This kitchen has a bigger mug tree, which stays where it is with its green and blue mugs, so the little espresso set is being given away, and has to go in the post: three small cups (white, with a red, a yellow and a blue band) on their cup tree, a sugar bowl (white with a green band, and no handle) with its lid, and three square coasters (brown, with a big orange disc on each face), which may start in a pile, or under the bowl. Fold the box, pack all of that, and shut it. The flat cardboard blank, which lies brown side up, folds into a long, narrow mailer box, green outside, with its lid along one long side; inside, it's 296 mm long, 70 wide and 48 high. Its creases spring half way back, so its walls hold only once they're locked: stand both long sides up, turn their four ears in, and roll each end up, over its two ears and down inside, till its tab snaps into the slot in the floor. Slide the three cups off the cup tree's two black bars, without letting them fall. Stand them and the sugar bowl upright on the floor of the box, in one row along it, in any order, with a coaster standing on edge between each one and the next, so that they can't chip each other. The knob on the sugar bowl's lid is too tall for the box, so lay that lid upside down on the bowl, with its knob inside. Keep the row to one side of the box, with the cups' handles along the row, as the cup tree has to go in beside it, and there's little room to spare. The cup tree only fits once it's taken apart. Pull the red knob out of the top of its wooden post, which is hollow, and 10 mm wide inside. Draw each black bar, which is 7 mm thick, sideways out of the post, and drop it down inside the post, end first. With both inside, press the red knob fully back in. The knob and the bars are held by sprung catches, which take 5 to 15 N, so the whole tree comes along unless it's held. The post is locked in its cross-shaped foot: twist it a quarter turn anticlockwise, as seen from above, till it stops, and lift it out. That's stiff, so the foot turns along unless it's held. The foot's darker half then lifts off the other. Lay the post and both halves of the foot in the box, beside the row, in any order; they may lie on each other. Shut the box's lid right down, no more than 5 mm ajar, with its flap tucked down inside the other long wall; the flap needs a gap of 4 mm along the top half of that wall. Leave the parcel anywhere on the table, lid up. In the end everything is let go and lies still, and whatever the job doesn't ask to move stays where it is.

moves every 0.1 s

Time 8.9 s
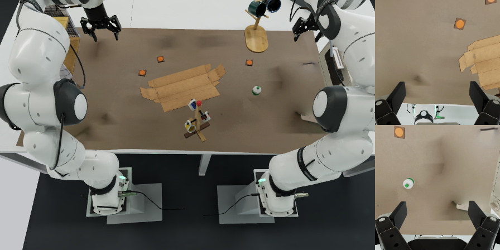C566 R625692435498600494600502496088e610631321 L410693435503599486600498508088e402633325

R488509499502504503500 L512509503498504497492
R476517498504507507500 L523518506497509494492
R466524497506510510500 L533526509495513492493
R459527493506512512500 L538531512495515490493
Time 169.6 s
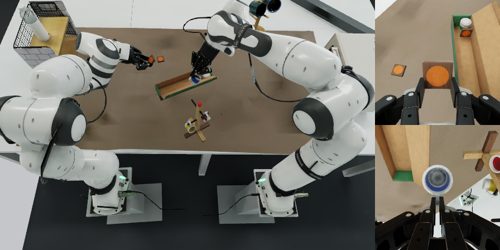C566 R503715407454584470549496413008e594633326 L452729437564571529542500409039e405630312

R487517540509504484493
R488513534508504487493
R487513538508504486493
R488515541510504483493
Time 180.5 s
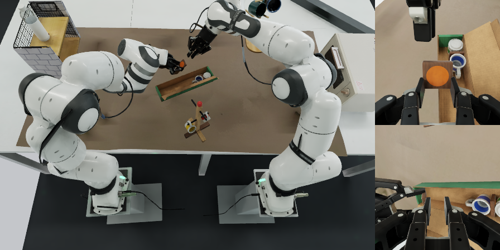C566 R500729448442578476577562516023e592654359 L489738438564572529542500409039e412634327

R493491508506483517500 L508503509
R492497505503487513500 L507504508
R490502502501492508500 L506504508
R488506499500495505500 L504505507
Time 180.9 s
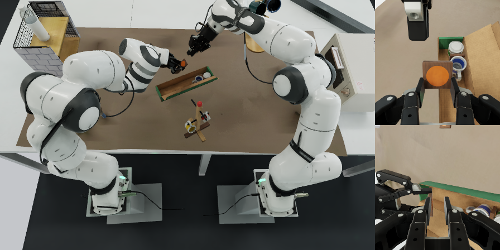C566 R500728449437573473568569527023e594656362 L491738439564571529542500409039e413634328

R487506497500497503500 L502504505
R488506497500497503500 L500502503
R489505498
R491504500 L498498499
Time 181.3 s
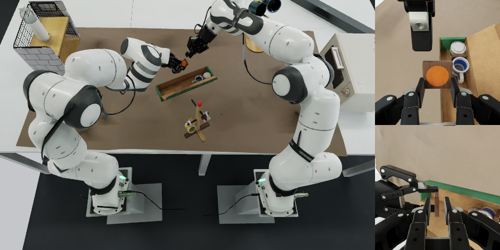C566 R498729448436571471565570529023e593657363 L492740441564571529542499409039e413635331

R493503501 L498498498
R493503502 L499498498
R494502502 L499498498
R494502502 L499498498
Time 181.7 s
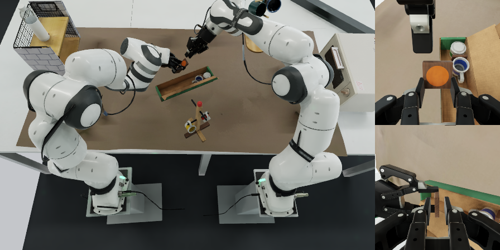C566 R497730448436571471565570529023e593658363 L492740441564571529542499409039e413635331

R494502502 L499498498
R496502502 L498498498
R497501501 L499498498
L499498498
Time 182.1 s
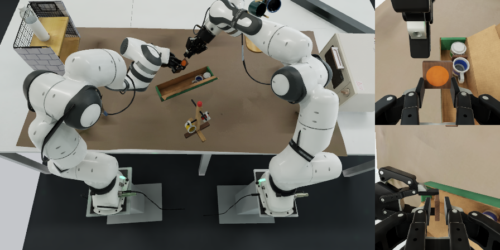C566 R496730448436570470564571529023e593659364 L492739441564571529542499409039e413635331

L499499498
L499500497
L499501497
L499501497
L499502497
L499501497
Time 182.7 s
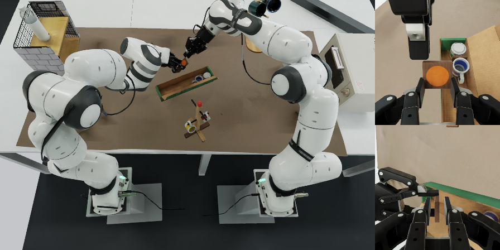C566 R496730448435570470564571529023e593659364 L492739441564571529542500409039e413635330

L499501497
L499500498
hold
hold
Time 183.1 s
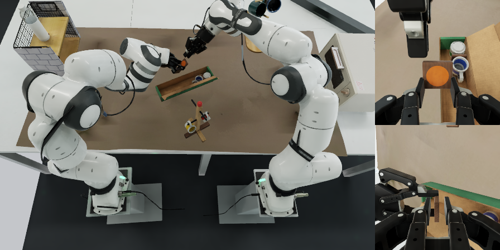C566 R496730448435570470564571529023e593659364 L491739441564571529542500409039e413635330

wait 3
R497505497501500496500
R492509495503501493500
R489513494503501492500
R490515493503501492500
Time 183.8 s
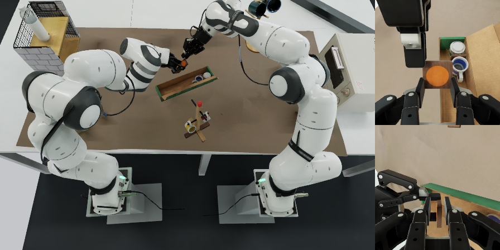C566 R492731447437572472565569531023e591659364 L491739440564571529542499409039e413635330

R496513494501501493500
R502510497500501494500
R506508499500502495500
R506506499500502496500
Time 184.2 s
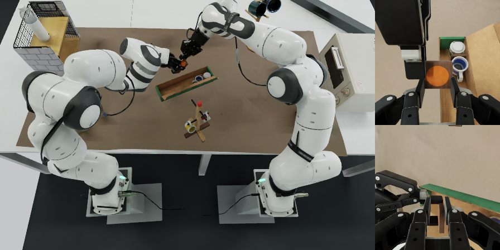C566 R490732447438574472566568532023e590659363 L491739440564571529542499409039e413635330

R506506499500502496477
R506506499500502496477
R505505499500501496477
R502502497499501498492
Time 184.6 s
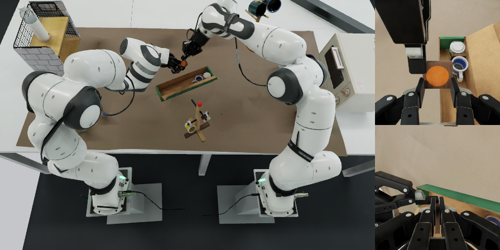C566 R491734447440575473568566532008e590659363 L491739440564571529542499409039e413635330

R502501497499501498493
R502501497500501499493
R502501498
R502501498 L500499502
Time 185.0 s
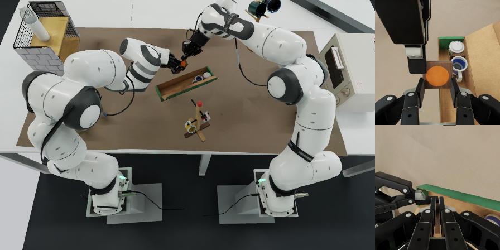C566 R491734447440576473569565531008e590658363 L491739440564571528541499409039e413635330

R502501498 L500499502
R502501499 L500499502
R502501499 L500499502
R501501499 L500499502
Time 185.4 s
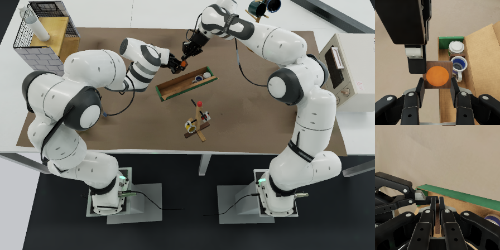C566 R491734447440576474569565531008e590658362 L491739440564571528541499409039e413635330

L500499503
L500499503
L500499503501499500520
L500499503501499500520
L500499503501499500520
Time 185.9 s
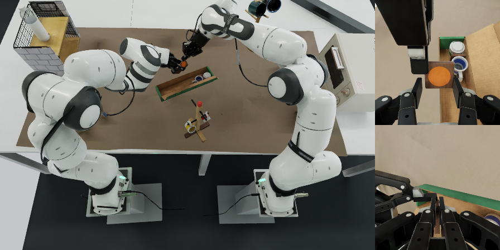C566 R492735446441576473570565531008e590658362 L491739441564571529542500409053e413635330

L500500501501499500511
R499495502 L501502499
R498493503 L502502497
R498493503 L502503497
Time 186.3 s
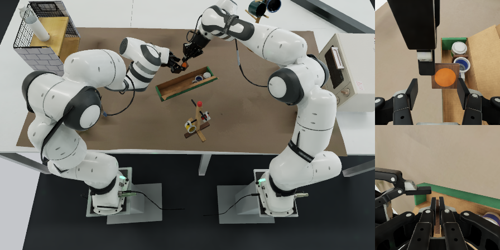C566 R492736446441576473570565530008e590658362 L491738441564571530542500409058e413635330

R498494503 L502503497
R498496502 L501503498
R498498502 L500503498
R498499502 L499503499
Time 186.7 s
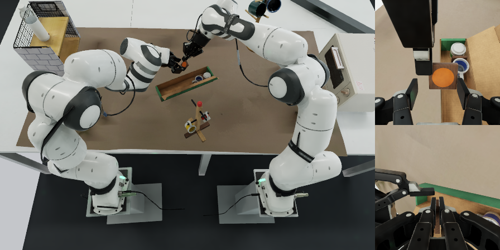C566 R492734446441576474570565531007e590657362 L492738441564571530542500409058e413635330

R498500502 L499503499
R498500502 L499502499
R498500502 L491492495
R498501501 L483482492499500500500
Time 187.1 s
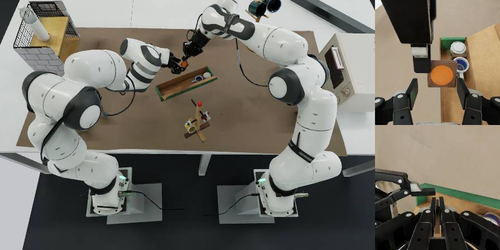C566 R492734446441576474570565531007e590657362 L491739441564571530543500410058e413635329

R502495503 L479476486494499498500
R507490505 L476473480489498497500
R507491504 L478475474482496495500
R505493503 L479479471477494495500
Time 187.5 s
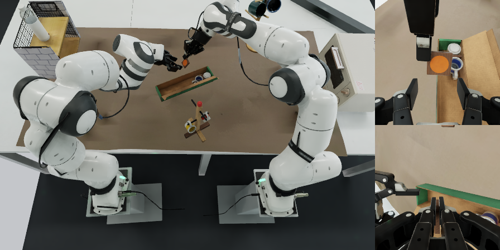C566 R494732448440576474569565531007e591657362 L487732438566570525545490411058e411633324

R502497500 L482483469474493496494
R500499498 L483485470472492497494
R499500497 L483486470472492498493
R500500498 L483486471472492498500
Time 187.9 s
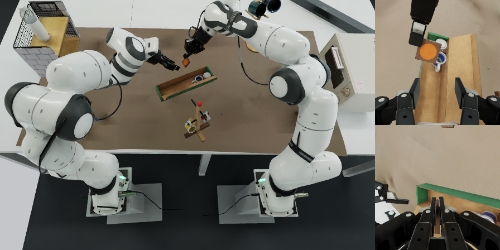C566 R494731448440576474569565531007e591657362 L484728430569571512550466420051e409632319

L482485472472491499500
L482485473471491500500
L482484474471492502500
L483483475471492502500
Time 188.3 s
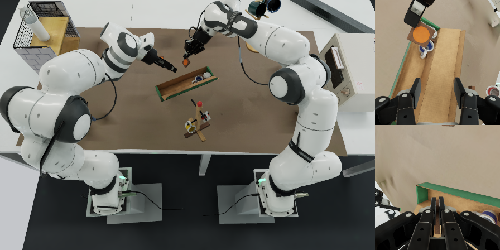C566 R494731447440576473569565531007e591657362 L481725423570571499554445437051e408631317

L483482476471492503494
L483483477471492504494
R501504496503500493493 L482483477471492505492
R502507491506500486493 L481483477471492506500
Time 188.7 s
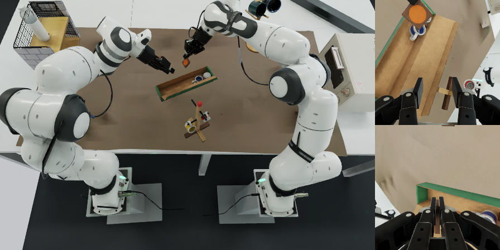C566 R494732447442577473570564532007e590657362 L479721416571569485559431458043e407631317

R503510487509500480493 L481484477472492508500
R504510484511501476493 L480484477472492509500
R505509484512502475493 L480484477471493510500
R508509484513503475493 L480485477471493510500
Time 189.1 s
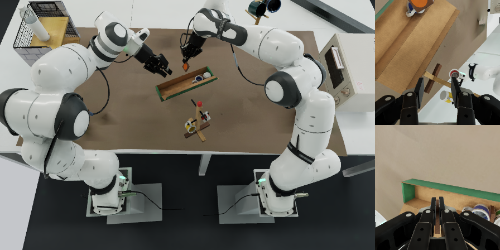C566 R493735443459589478580546539007e585655359 L476717409569567472564426481042e406631317

R511510484514503475493 L479485478471493511494
R513510484514503475493 L479487479471493512494
R514510484514503475493 L479487480471494513493
R514509485514503476493 L479488481471494513500
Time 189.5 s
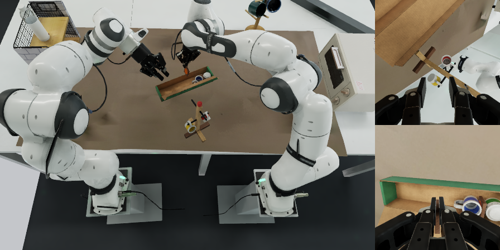C566 R494739439482598489588522543007e580653354 L473712402567563460570428505035e406631318

R513511486513503479493 L478488481472495514500
R513513487511503482493 L478489481472495515500
R513517491508503488493 L477489481472496516500
R513520495506503492493 L477489481472496517500
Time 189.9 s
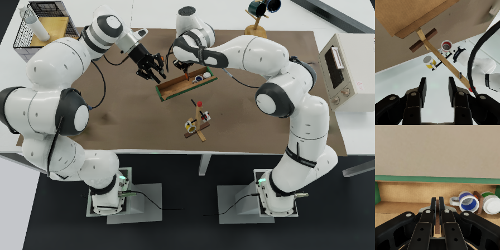C566 R495744435497600496590505544007e576653351 L470708395564558449575439525034e405631320

R512514499505503495493 L477488482472496518500
R510508501505502497493 L477488482472496519500
R506503502505502498493 L477488482472497520500
R504500502505502499493 L476488482473498521500
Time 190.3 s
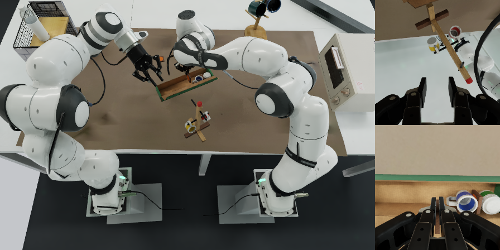C566 R497747435499600496590503544007e576653351 L468705389559551437581458541034e405632322

R503500501505502499493 L479492488480499517500
R504500501505502499493 L479493490482499516500
R504499499504502498493 L479493490483499516500
R504497498502501499493 L478493489483499516500
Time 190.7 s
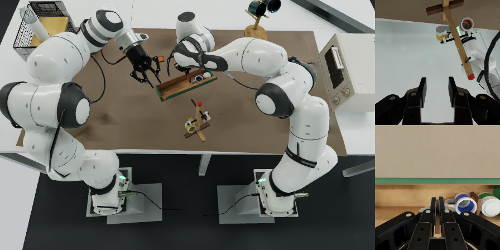C566 R497748436499600499590501543007e576652350 L466702386555547431583471547034e405632324

R503496497 L480494493486500514500
R502497499 L481495494488500513495
L481495494488501513495
L481495493488501513500
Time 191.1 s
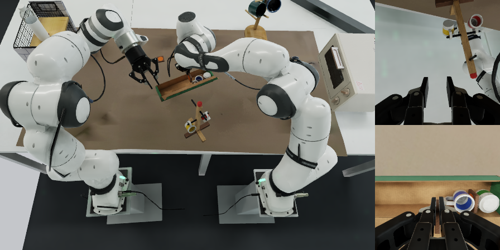C566 R498746435500600500591500542007e576651349 L465701383552544427585483550029e405633325

R499502501 L480495493488501514500
R498502501 L481495494488501514500
R498501501 L482496496490501512500
R498501501 L483497498492501510500
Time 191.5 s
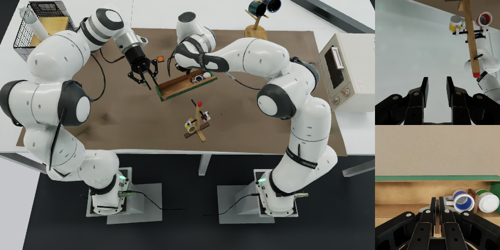C566 R498746435500600500591500542007e576651349 L464699381550541424585491552029e405633326

R498501501 L484499500494501509500
R498501501 L484499500495501509500
R498501501 L484499500495501508500
R498501501 L484499500495501508500
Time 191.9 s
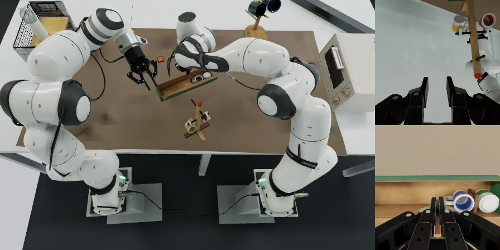C566 R498746435500600500591500542007e576651349 L462699380549541423586495552029e404633326

R498501501 L487499502496501506500
R498501501 L492499502498501504500
R498501501 L497500501
R498501501
